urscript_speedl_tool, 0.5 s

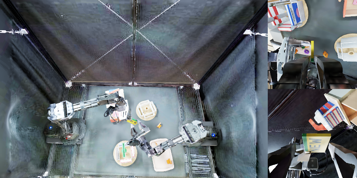R 28 1026 246, -47 -4 88, -57 77 -28, 59. L -3 998 272, 36 87 -33, 1 35 94, 5. Camera 1256, 2 90 44, 100 -2 0

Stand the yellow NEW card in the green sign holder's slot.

speedl(in_tool([0.000, 0.000, 0.002, 0.00, 0.00, 0.00]), a=5) # right
rq_move(2) # right
speedl(in_tool([0.000, 0.001, 0.005, 0.00, 0.01, 0.01]), a=5) # left
rq_move(255) # left
